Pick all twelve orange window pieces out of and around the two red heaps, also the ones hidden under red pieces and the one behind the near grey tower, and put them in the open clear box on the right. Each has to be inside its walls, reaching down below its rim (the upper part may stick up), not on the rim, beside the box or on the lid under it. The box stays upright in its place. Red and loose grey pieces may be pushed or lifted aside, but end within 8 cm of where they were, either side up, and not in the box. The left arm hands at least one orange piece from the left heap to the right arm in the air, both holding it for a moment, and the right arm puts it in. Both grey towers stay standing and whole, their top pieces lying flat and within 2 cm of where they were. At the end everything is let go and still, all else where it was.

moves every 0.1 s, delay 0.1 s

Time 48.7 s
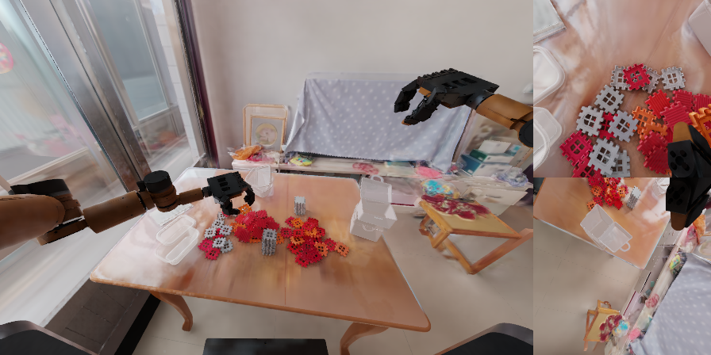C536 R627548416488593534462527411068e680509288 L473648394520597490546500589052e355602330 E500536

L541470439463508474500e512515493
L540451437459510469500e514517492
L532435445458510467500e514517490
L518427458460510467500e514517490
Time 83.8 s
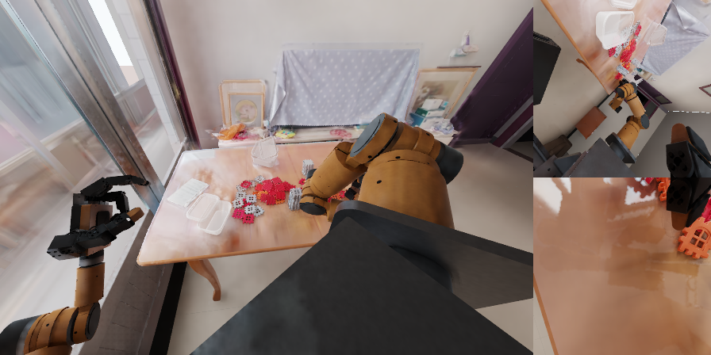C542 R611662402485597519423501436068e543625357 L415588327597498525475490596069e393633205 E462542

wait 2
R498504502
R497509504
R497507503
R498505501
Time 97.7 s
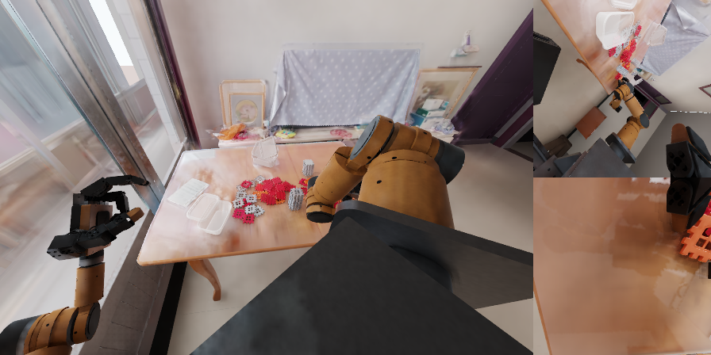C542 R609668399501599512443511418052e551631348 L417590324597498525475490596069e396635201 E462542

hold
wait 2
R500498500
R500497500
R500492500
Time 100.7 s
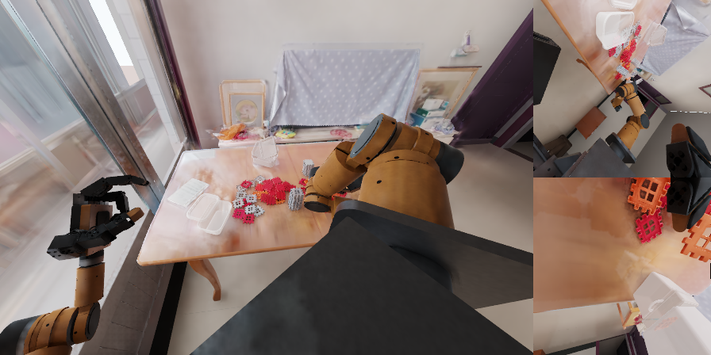C542 R599647414524586545468551420052e549627359 L417590324597498525475490596069e396635201 E462542

R496479526510504499500e488487515
R497473531512505499500e486484518
R498467535514506500500e484480520
R499462536516508500500e482476522
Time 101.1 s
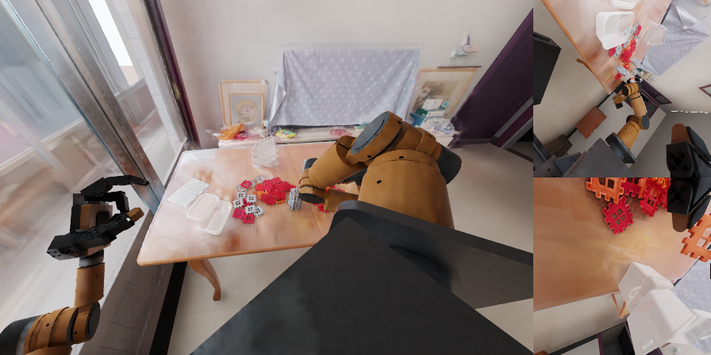C542 R599636427530576558463565434052e543620366 L417590324597498525475490596069e396635201 E462542

R501457536516511501500e480471524
R505453536517513502500e480466525
R509449533517515502500e482462525
R514447529516517503500e483458525
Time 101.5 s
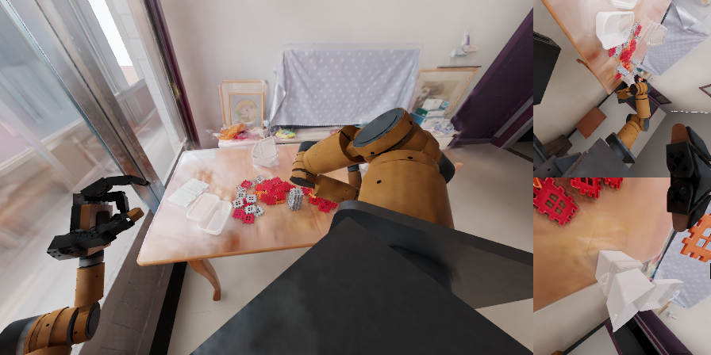C542 R602616442543560567452578461052e536606377 L417590324597498525475490596069e396635201 E462542

R518447525516519505500e485453525
R523448520515520507500e488449524
R528451514513522509500e491446522
R533457508511524511500e495443520
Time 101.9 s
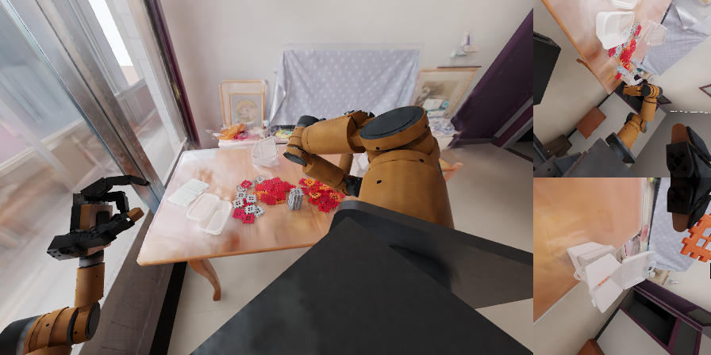C542 R613594450560550562438579496052e531585387 L417590324597498525475490596069e396635201 E462542

R535464502509524513500e500441518
R537471497507524515500e505440516
R537479493504524517500e510439513
R536488489502523519500e514440510
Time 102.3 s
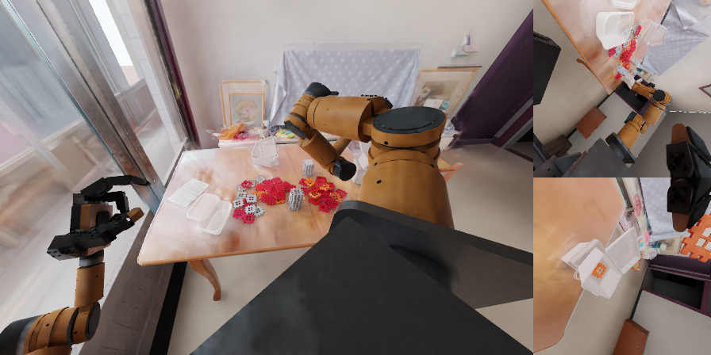C542 R629582448569559542428563529052e533560393 L417590324597498525475490596069e396635201 E462542

R533497487500522521500e519442507
R529506485497520522500e524444504
R524513485495517524500e528447502
R519518485494515525500e532451500
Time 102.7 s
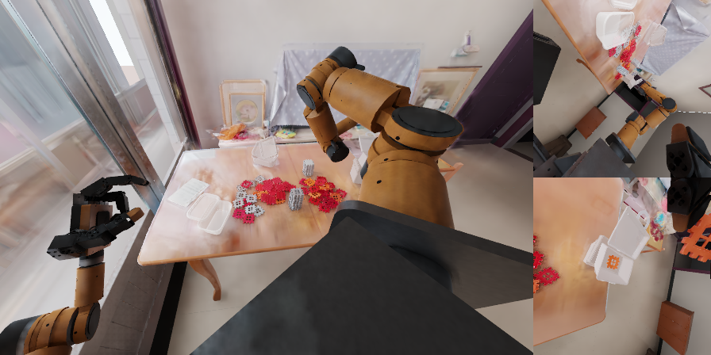C542 R642584441555582518423541550052e542537396 L417590324597498525475490596069e396635201 E462542

R513522486493513525500e535456498
R508526487491511525500e537462497
R502528489491508524500e538467496
R497528491491505524500e539471495
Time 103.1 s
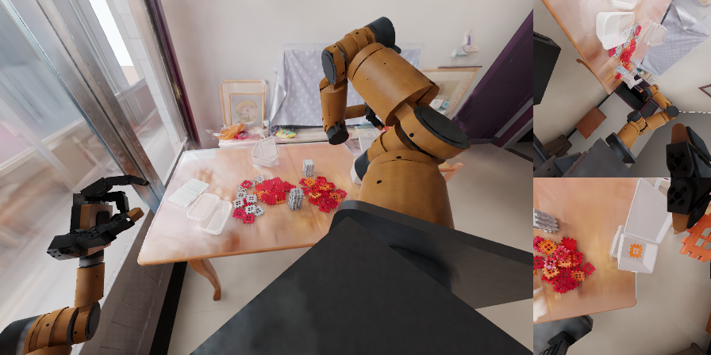C542 R646595435523597498422519559052e557520394 L417590324597498525475490596069e396635201 E462542

R493528492491503524500e538475494
R490526494492501522500e537480494
R488524495492500521500e535485494
R486522496492499520500e533489494
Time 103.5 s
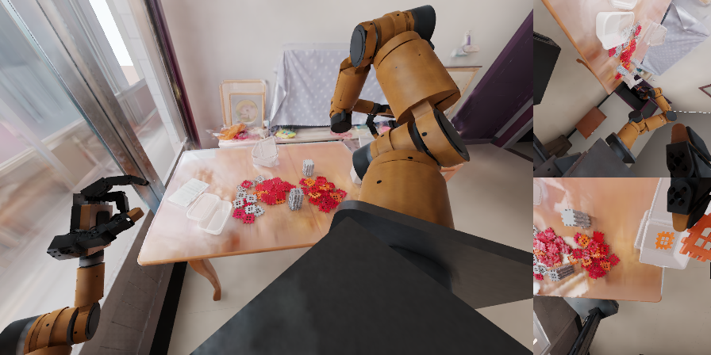C542 R642607432488598484419500559052e573511392 L417590324597498525475490596069e396635201 E462542

R485519498494497517500e530492495
R486517499495497515500e526494495
R487514499495497514500e523496496
R488511500497497511500e519497496
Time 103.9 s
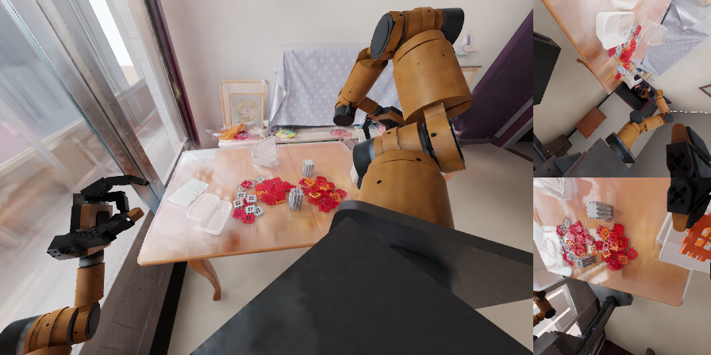C542 R636614431467591474418486556052e584508390 L417590324597498525475490596069e396635201 E462542

R490509500498497508500e515499497
R493506499498498506500e511500498
R497503500499499504500e506500499
Re502500500
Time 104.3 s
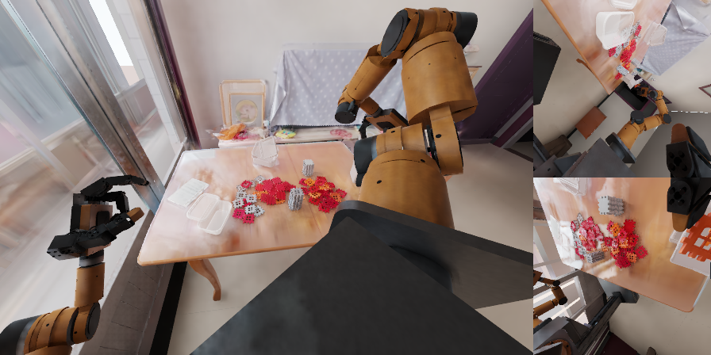C542 R633617431459586470418480554052e589507389 L417590324597498525475490596069e396635201 E462542

hold
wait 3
R500506500
R499512500
R500514499
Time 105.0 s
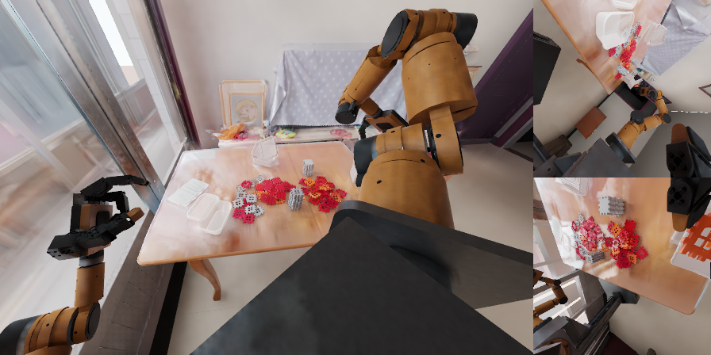C542 R632620431459586471418480554052e589508390 L417590324597498525475490596069e396635201 E462542

R500508499
R500505499
R500506500
R501505499
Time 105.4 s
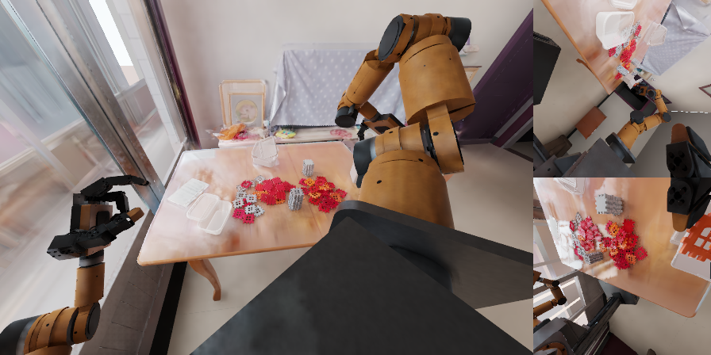C542 R632623431459586470418480554052e589510391 L417590324597498525475490596069e396635201 E462542

R500503499
R500501500500500500518
R500500500500500500518
R500500500500500500506
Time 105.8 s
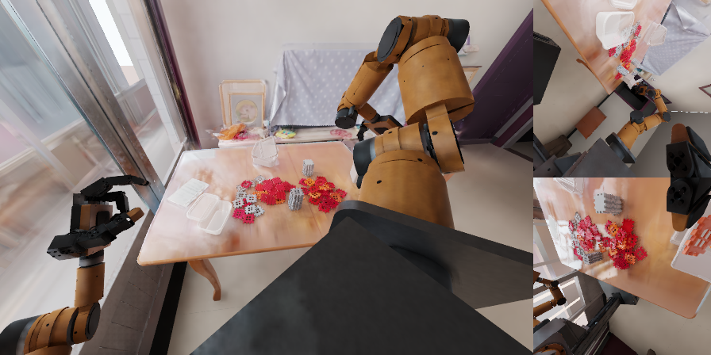C542 R633624431459586470418480554069e589510392 L417590324597498525475490596069e396635201 E462542

hold
hold
hold
R500497500
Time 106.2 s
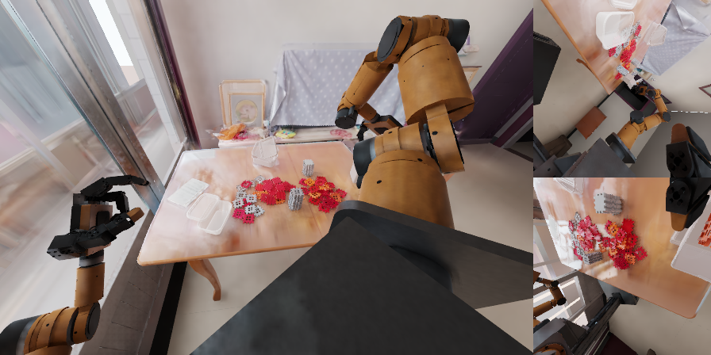C542 R633624431459586470418480554069e589510391 L417590324597498525475490596069e396635201 E462542

R500494500
R500490500
R500487500
R500486501
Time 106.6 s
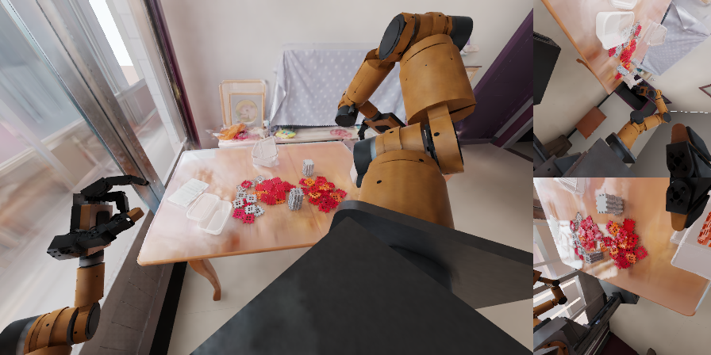C542 R633620431459586470418480554069e589508390 L417590324597498525475490596069e396635201 E462542

R500486501
R500486501
R500486501
R500486500
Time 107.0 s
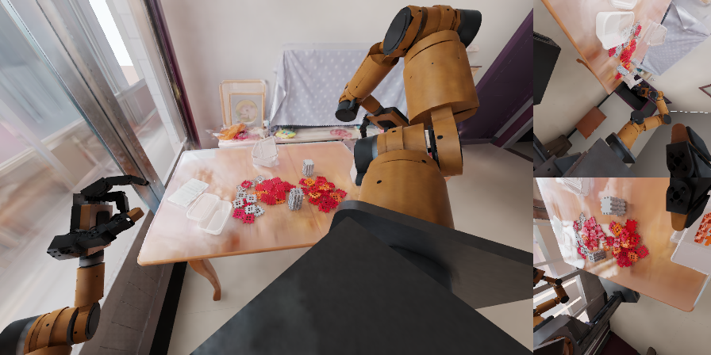C542 R633614431459586470418480554069e589506387 L417590324597498525475490596069e396635201 E462542

R499487500
R499493501
R500498501
hold
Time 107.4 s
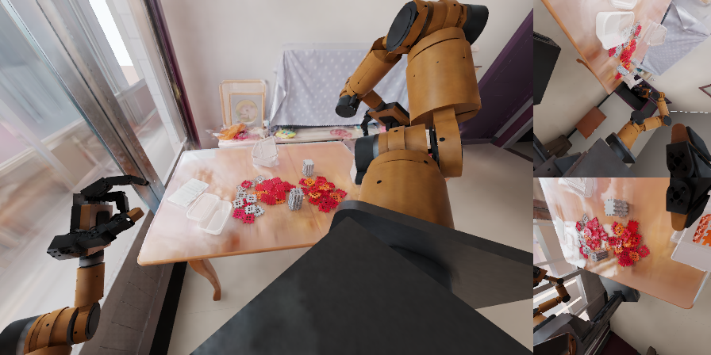C542 R633610431459586470418480554069e589504385 L417590324597498525475490596069e396635202 E462542

hold
R498495502501500498500e495499500
R492481508505501493500e479494497
R482465515509501487500e459491493
R470455519513499481500e442492489
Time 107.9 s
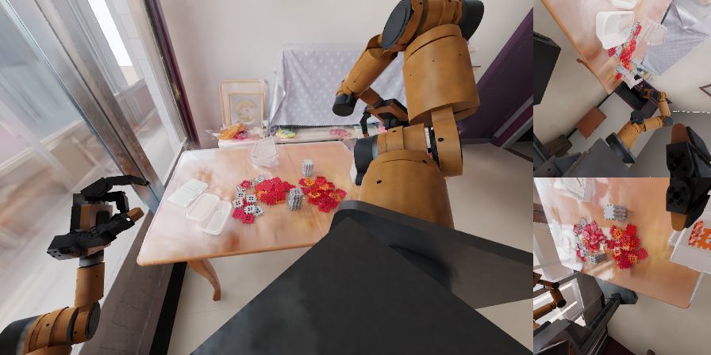C542 R629602434468592478417484554069e578503383 L417590324597498525475490596069e396635201 E462542

R456453520515496478500e428497484
R442459516515492476500e419507481
R432471510515489475500e417518477
R429485501514487477500e422528475
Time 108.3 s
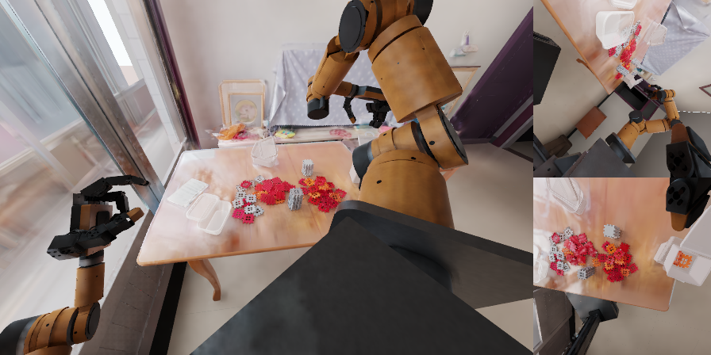C542 R605585442504600501410503544069e549505376 L417590324597498525475490596069e396635201 E462542

R432498494511486480500e432533474
R441507489507487483500e446534476
R455510488505489487500e461529480
R473508492503493492500e478518487
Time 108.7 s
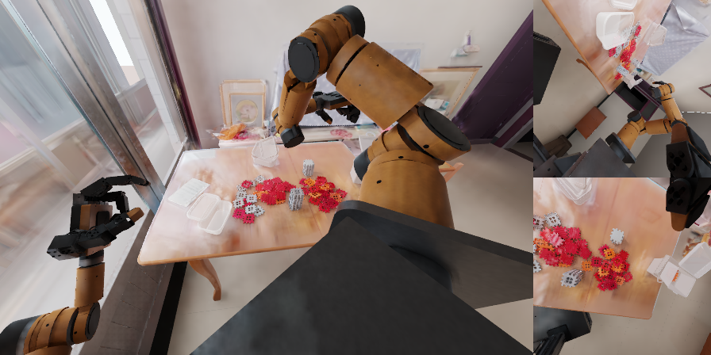C542 R580586438527595517406521528069e526516368 L417590324597498525475490596069e396635201 E462542

R490504497500497497500e492507495
hold
hold
hold
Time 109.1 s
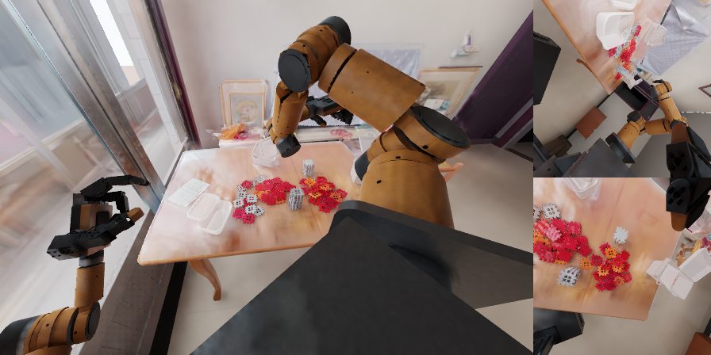C542 R578587438529594518406524526069e521521365 L417590324597498525475490596069e396635201 E462542

hold
R501500500501500500500e499501500
R504500502502500498500e497506501
R507500504504500495500e494513503
R509500505506499493500e491520505
R511500507507498491500e489526505
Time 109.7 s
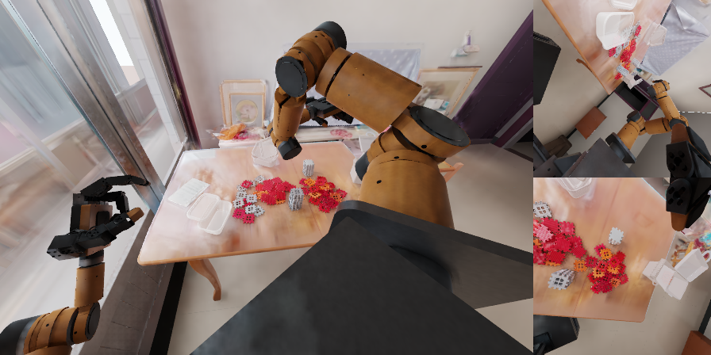C542 R580587439535591524408528527069e519526367 L417590324597498525475490596069e396635201 E462542

R513500508509497488500e487533507
R514499509510496486500e487540508
R513499510511494485500e488546506
R511498511511492483500e490551505
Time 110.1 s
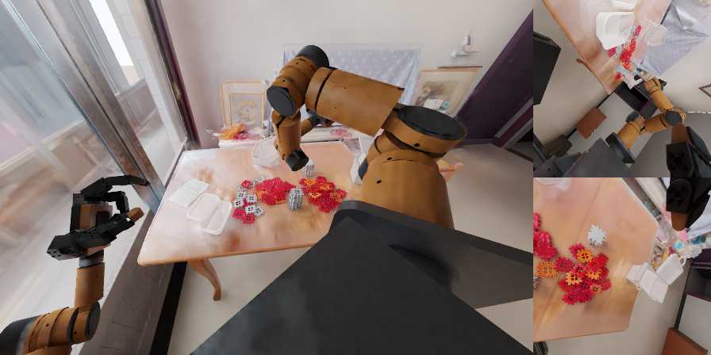C542 R586586444549577541413541526069e514542369 L417590324597498525475490596069e396635201 E462542

R508498511511490482500e493556504
R503499511511486481500e497560502
R499501510509483480500e502563500
R495504509507481480500e507565496
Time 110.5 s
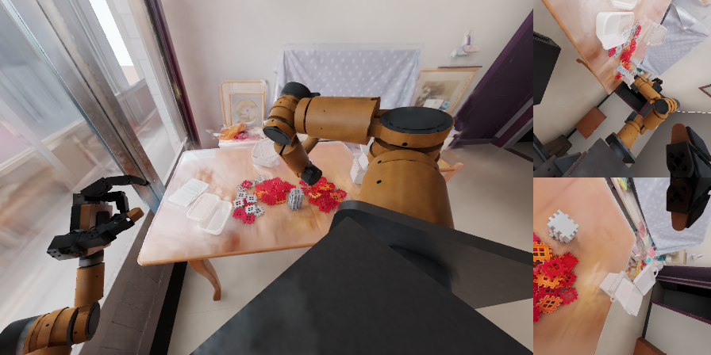C542 R587586449556554563423561517069e513567370 L417590324597498525475490596069e396635201 E462542

R489509507505479480500e512567493
R484515505502476480500e519567490
R481523501499474481500e525566487
R480531496497473481500e531564484
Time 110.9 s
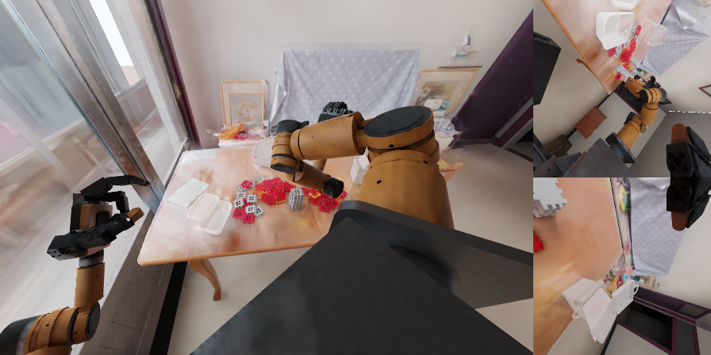C542 R580592451541536584441580495069e521595366 L417590324597498525475490596069e396635201 E462542

R480538491493472482500e537561481
R482545485489472484500e541555477
R485551479486472485500e545550475
R490556472483473486500e549544473
